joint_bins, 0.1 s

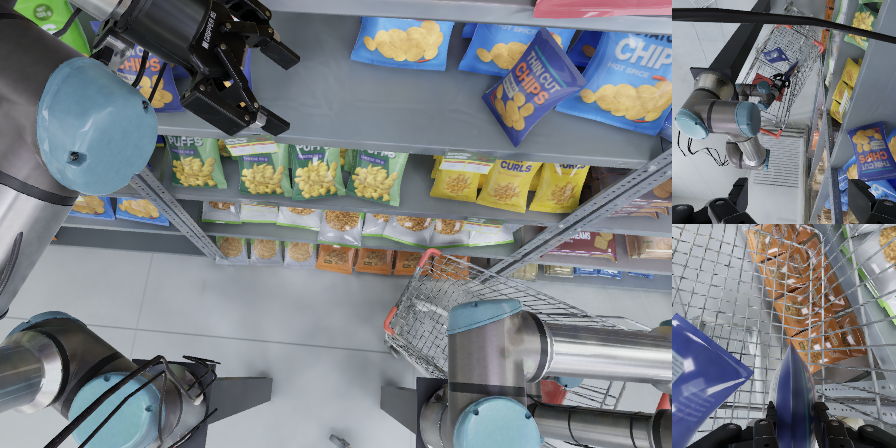R joints 0 13 106 -198 -65 19, 241 -554 -633, 42 17 -89, 86 -39 33, 32. L joints 60 -106 91 -96 -130 52, 350 27 415, -9 -69 -72, 99 -3 -10, 81. Camera 75 -41 840, 31 2 -95, 6 -100 0

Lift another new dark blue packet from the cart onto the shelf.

128 128 128 128 128 128 0 128 128 128 128 128 128 237
